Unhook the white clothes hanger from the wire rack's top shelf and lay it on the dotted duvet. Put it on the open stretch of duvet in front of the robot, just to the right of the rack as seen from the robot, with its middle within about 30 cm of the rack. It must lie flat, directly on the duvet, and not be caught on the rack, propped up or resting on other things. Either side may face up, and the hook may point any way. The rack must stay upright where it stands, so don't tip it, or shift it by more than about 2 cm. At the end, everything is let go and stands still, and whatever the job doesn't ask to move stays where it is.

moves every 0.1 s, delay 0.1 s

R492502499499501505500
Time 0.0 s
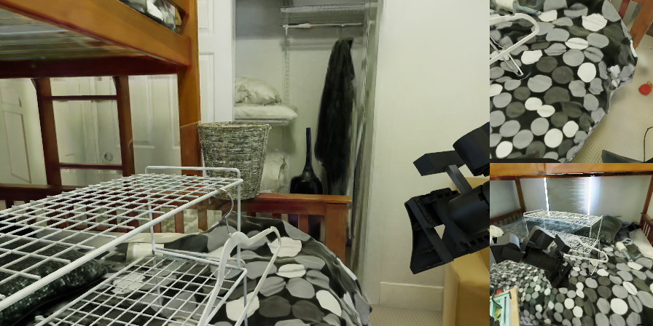C511 R579569378465564568590502544073

R485504498498503509500
R475510495495505515500
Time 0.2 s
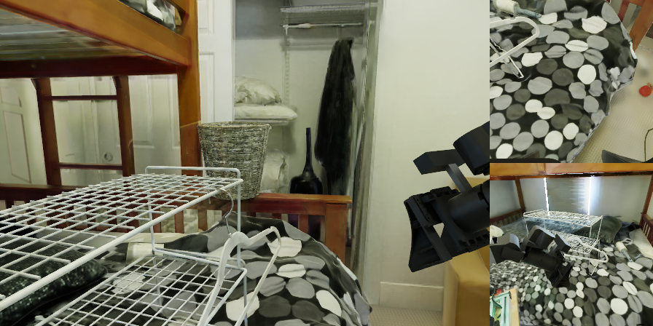C511 R578567379464562570590504543073

R467519489490505519500
R462527484487506522500
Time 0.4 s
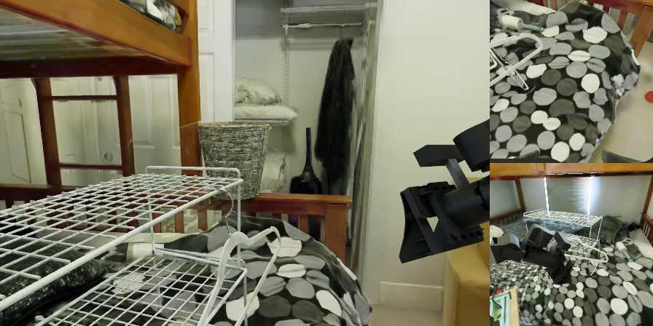C511 R574566380460557572590511541073

R461530483485507523500
R462530482485507524500
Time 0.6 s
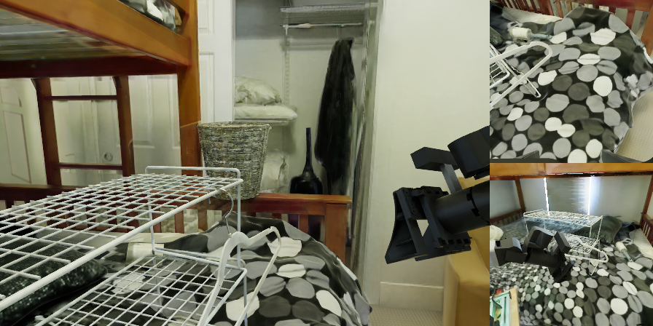C511 R567568379455554572589523539073

R463529483484507524500
R464529483484507523500
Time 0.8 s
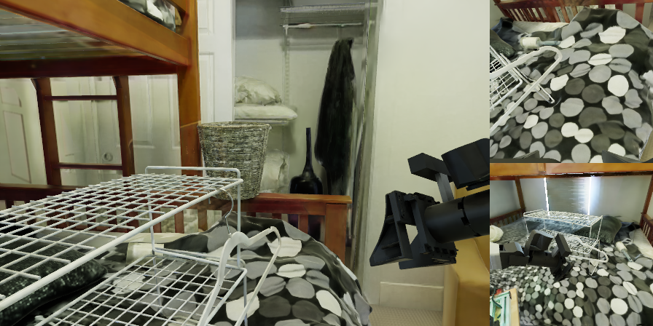C511 R561570378450549571586536536073

R463529484484507523500
R463532484483507522500
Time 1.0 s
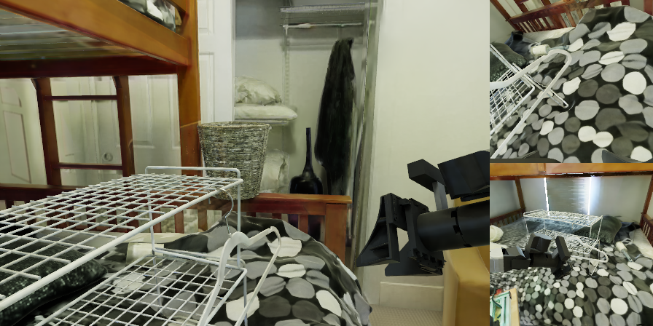C511 R554571377445543571581549533073

R465538485482508521500
R466542487481508520495
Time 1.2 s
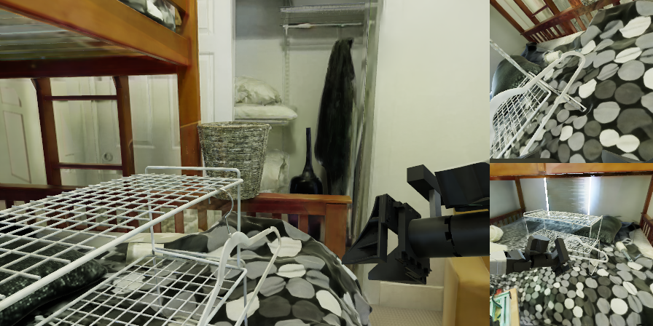C511 R545571374438535570570565530073

R468542489482509519495
R481538492484508511500
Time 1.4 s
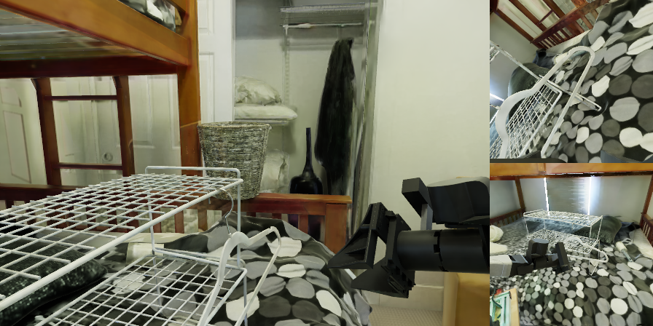C511 R540573373436531570564572526068

R485537492485507509500
R485533495488507509500
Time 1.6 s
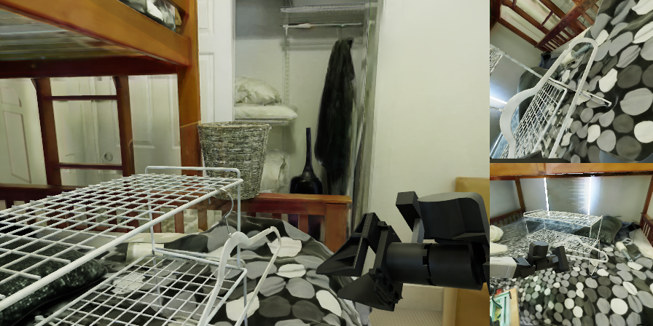C511 R535576372435529570558579521067

R484534494488506509500
R489537494488505505500
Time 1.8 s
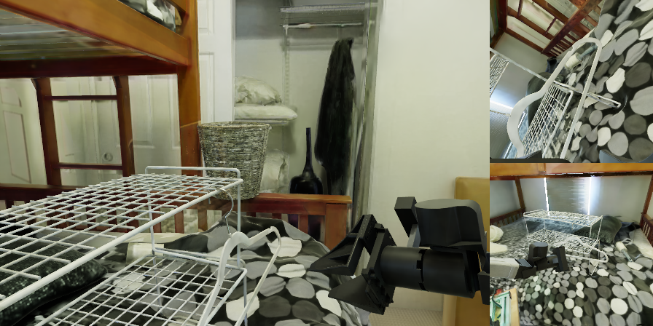C511 R532576372434525571551584518067

R493536495489505503500
R494532495490504503500
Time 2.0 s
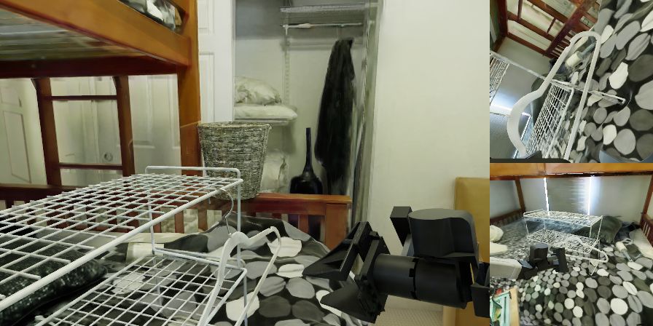C511 R529577371434524571547587515067

R495531494491504502500
R495533494491503501500
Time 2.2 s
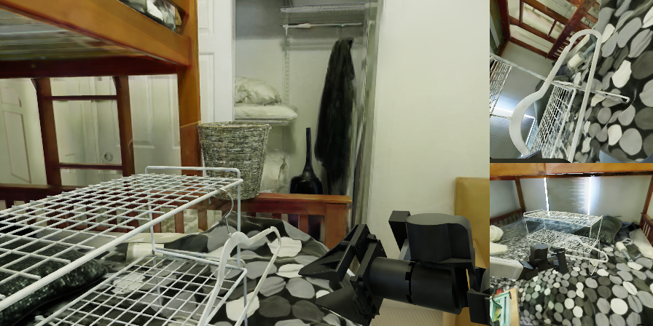C511 R527578371434522572544589513067

R496533494492503501500
R496533495492503500500
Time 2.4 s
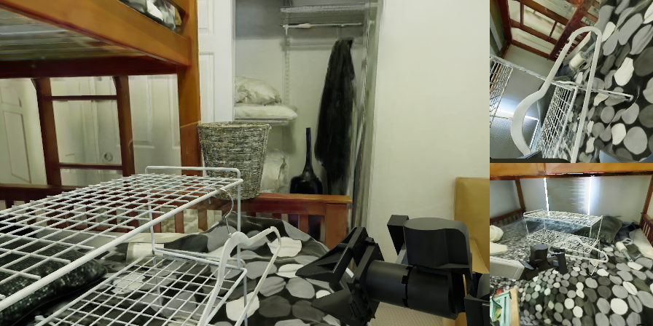C511 R525578371434520572540591511067

R497532495492503499500
R500531495493502498500
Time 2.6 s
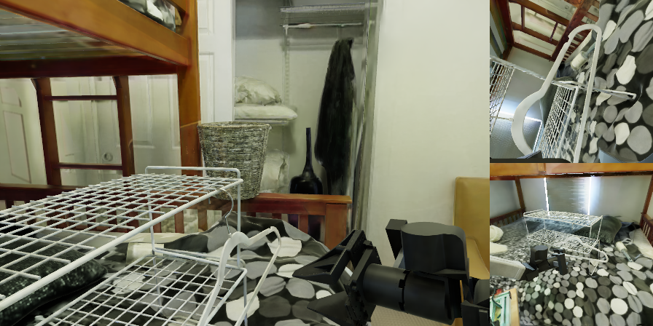C511 R524579371434520572538592510067

R502529496494502497500
R504529496494502496500
